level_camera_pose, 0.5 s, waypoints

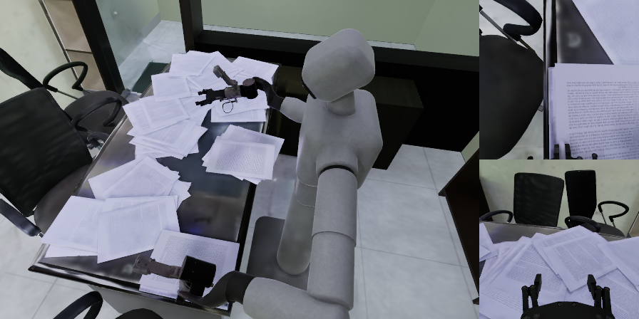R -188 839 1161, -97 25 7, 6 -4 100, 71. L -177 954 304, -32 93 15, 19 -9 98, 9. Camera 1005, 1 74 67, 100 -1 0
R453710540403525507506496600071 L456739326468593515519491598009

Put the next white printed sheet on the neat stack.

R453710540404525507507496600071 L456742325468594513519493598000
